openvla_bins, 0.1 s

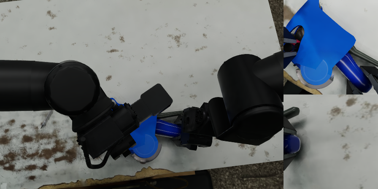R 95 93 735, -26 21 94, -10 96 -25, 31. L -55 107 681, 0 25 97, 59 78 -20, 16. Camera 758, 0 -25 -97

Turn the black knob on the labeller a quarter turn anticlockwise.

128 128 128 128 128 128 0 128 128 128 128 119 91 0
